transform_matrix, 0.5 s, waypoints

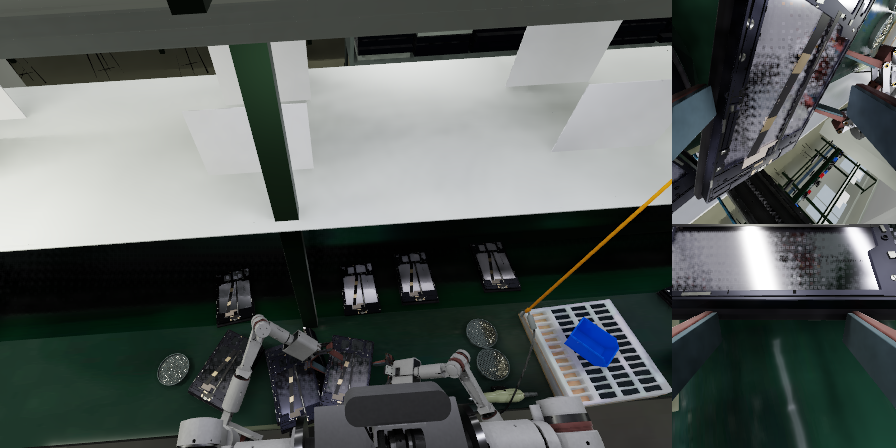R 277 -30 72, 18 69 -70, 97 -24 1, 78. L 315 96 109, -28 -72 -63, 19 -69 70, 78. Camera -70 75 1355, 63 -2 -78, -6 -100 -3
right matrix: 0.165 0.971 0.176 0.277 0.679 -0.241 0.694 -0.030 0.716 0.005 -0.699 0.072; gripper: 0.078
left matrix: 0.940 0.193 -0.281 0.315 -0.076 -0.685 -0.724 0.096 -0.333 0.702 -0.629 0.109; gripper: 0.078

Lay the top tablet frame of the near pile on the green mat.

right matrix: 0.180 0.967 0.179 0.281 0.693 -0.253 0.675 -0.057 0.698 0.003 -0.716 0.069
left matrix: 0.948 0.180 -0.263 0.319 -0.073 -0.682 -0.728 0.066 -0.310 0.709 -0.633 0.106
